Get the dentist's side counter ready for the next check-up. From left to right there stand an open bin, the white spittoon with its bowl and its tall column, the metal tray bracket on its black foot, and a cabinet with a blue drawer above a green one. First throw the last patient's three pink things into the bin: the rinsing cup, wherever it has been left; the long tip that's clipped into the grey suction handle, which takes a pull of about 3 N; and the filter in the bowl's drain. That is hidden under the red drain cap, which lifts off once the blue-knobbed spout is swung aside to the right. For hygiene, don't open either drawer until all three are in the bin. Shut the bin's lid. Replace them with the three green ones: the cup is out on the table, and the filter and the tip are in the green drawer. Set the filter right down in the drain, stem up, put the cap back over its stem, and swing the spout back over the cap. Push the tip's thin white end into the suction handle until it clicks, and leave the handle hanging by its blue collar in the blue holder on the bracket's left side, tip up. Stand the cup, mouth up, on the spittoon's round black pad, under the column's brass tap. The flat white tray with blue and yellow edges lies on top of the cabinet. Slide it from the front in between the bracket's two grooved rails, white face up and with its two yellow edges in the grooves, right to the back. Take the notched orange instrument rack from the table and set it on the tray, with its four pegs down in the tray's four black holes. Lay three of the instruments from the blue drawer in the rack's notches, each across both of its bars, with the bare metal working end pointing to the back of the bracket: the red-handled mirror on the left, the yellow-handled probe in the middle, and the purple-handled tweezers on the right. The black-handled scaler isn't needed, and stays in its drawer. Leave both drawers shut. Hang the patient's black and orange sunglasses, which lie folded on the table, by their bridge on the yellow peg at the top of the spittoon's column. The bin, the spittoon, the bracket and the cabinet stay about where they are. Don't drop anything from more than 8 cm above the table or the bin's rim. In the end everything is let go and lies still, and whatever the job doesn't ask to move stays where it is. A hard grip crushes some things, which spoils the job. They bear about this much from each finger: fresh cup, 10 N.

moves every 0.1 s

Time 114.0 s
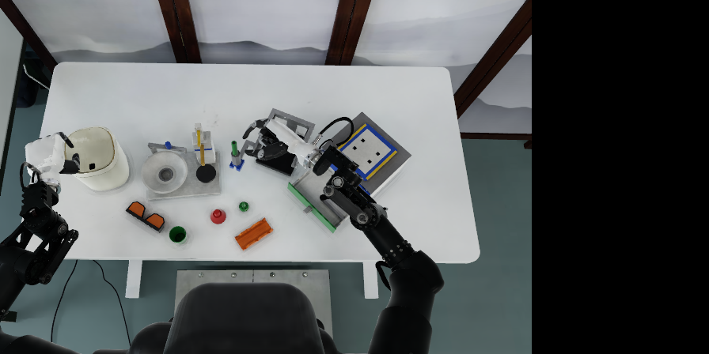C569 R492735358401505485485498599030e577713280 L387744360533576556459458581014e374702250

R506496474513484477500e522471504
R518499465518480468500e530458503
R535504462519480462500e535450497
R552509463518481459500e535446491
R563510467515484461500e532448485
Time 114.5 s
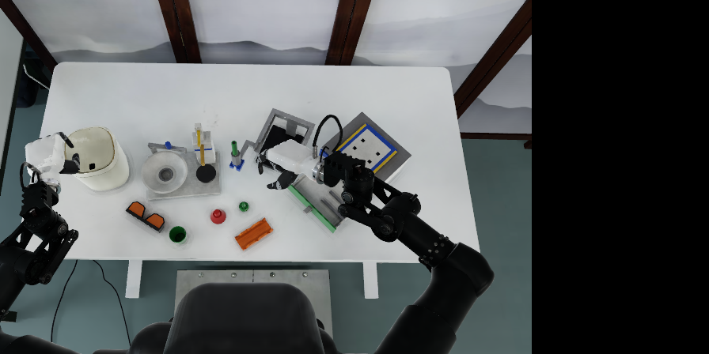C569 R507741338435566463447495585030e591694279 L387744360533576556459458581014e374702250

R564507473512489466500e527454481
R554503480509493474500e520465481
R535499489506496485500e512478487
R515498497503499494500e505491494
R504498500
